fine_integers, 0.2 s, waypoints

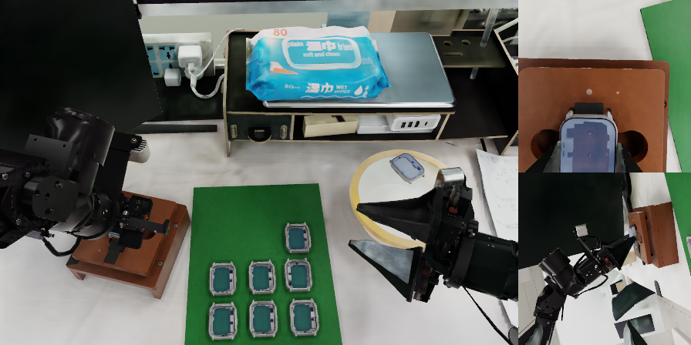R 300 -105 185, 43 90 -10, -23 0 -97, 51. L 382 188 85, 40 -10 -91, -29 -96 -2, 36. Camera 72 19 604, 59 -3 -80, -5 -100 0
30017,-10459,18513,-15861,5415,-1733,5058,38209,18794,8462,29987,-4537,6472,3624

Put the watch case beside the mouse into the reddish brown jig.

30005,-10469,18498,-15857,5422,-1738,5064,38190,18792,7676,30021,-4550,6399,2550
